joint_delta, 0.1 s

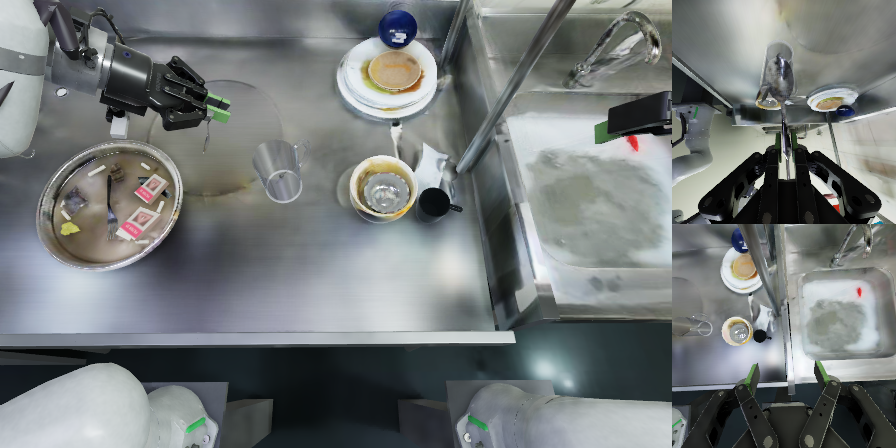R joints -3 -63 -8 -161 -4 125 -5, 343 -362 379, 47 1 -89, -2 -100 -2, 88. L joints 30 -5 -21 -135 -61 114 -50, 499 197 259, 12 -76 -63, 99 11 6, 18. Camera 74 3 699, 43 -1 -90, -1 -100 0

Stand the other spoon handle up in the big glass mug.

L479468490466430496534482
